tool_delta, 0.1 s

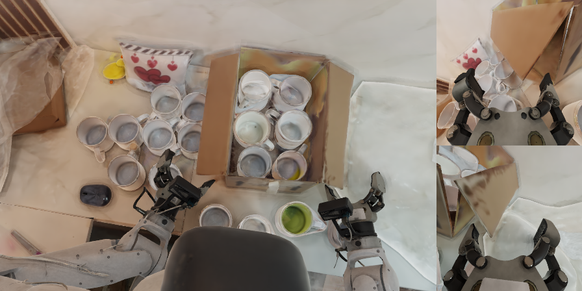R 316 1069 142, -8 17 98, 80 -58 16, 120. L -63 1090 177, 45 18 88, 78 40 -48, 120. Camera 1228, 0 98 20, 100 0 0

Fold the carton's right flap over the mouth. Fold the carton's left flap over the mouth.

R499501506501500500501 L503495509500501500501
